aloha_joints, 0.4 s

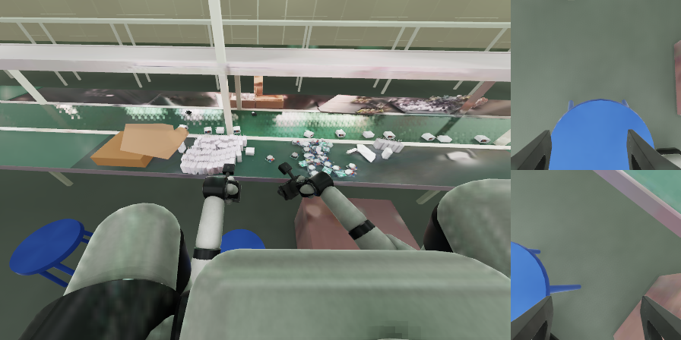R joints 1 24 -24 -114 4 59 -17, 521 -72 73, 47 36 -81, 61 -80 0, 56. L joints 21 6 -7 -136 -1 83 2, 470 162 106, 53 -3 -85, -6 -100 0, 49. Torso joints 680. Base. Camera 62 59 669, 70 0 -72, 1 -100 0
[0.361, 0.110, -0.114, -2.381, -0.016, 1.444, 0.027, 0.54, 0.013, 0.424, -0.416, -1.992, 0.071, 1.037, -0.294, 0.63, 0.680, 0.000, 0.000, 0.000]

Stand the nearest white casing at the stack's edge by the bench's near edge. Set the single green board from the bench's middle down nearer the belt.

[0.361, 0.110, -0.114, -2.381, -0.016, 1.444, 0.027, 0.56, 0.013, 0.424, -0.416, -1.992, 0.071, 1.037, -0.294, 0.64, 0.680, 0.020, -0.001, 0.004]
